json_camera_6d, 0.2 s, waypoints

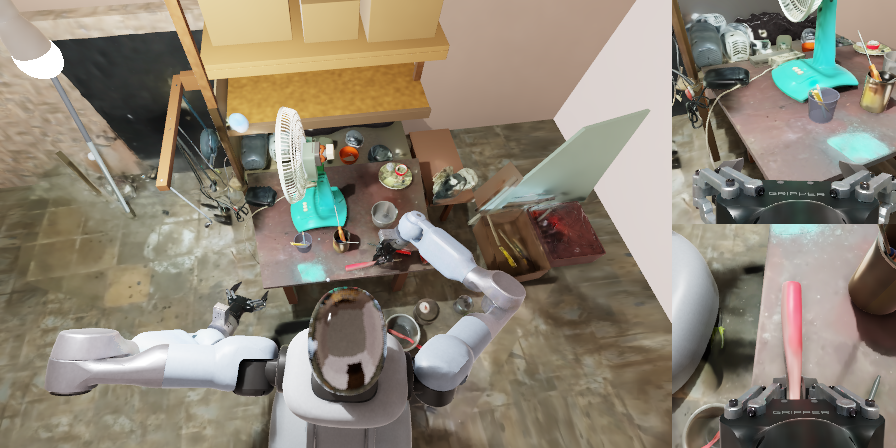R 155 159 1448, -36 52 78, -19 -86 48, 17. L -289 222 1274, 26 -44 86, 95 27 -15, 103. Camera 1353, -1 -49 -87
{"right": {"position": [0.155, 0.159, 1.448], "rotation": [-0.912, -0.027, -0.409, -0.190, -0.856, 0.481], "gripper": 0.017}, "left": {"position": [-0.289, 0.222, 1.274], "rotation": [0.164, -0.859, -0.485, 0.951, 0.268, -0.154], "gripper": 0.103}}

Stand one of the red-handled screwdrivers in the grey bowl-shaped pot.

{"right": {"position": [0.155, 0.155, 1.441], "rotation": [-0.914, -0.029, -0.404, -0.187, -0.855, 0.483], "gripper": 0.000}, "left": {"position": [-0.289, 0.222, 1.275], "rotation": [0.163, -0.858, -0.486, 0.951, 0.267, -0.153], "gripper": 0.103}}
